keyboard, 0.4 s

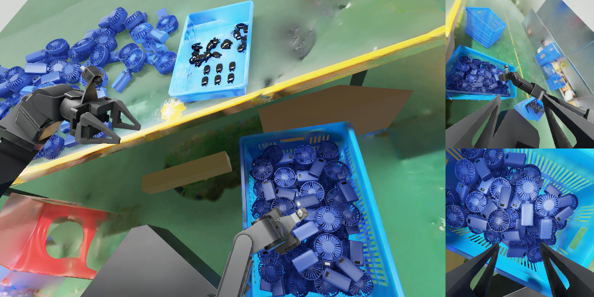R -19 789 94, 29 94 17, 46 2 -89, 72. L -318 354 251, 83 39 -40, -7 -63 -77, 71. Camera 561, -25 86 44, 96 28 0

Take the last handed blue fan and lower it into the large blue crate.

R> s1
